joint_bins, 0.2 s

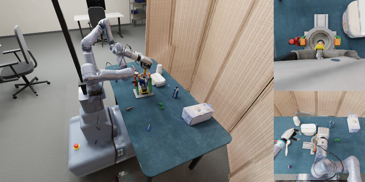R joints 88 -114 94 -98 -3 116 -122, 444 -4 292, -1 38 -93, 100 -6 -4, 9, tips -6 112 102, -24 125 131, -28 82 82, -48 88 81, -64 89 70. L joints -82 -51 18 -117 31 57 -21, 456 157 251, -4 -70 -71, 100 -6 0, 30, tips -17 106 108, -2 131 135, 8 89 66, 27 85 67, 45 85 61. Camera 66 -923 873, 24 73 -65, 95 -32 -1

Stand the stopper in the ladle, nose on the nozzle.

124 130 119 127 132 126 137 0 128 128 128 128 128 128 128 128 128 128 128 128 128 128 128 128 128 128 128 128 127 128 95 128 128 128 128 128 128 128 128 128 128 128 128 128 128 128
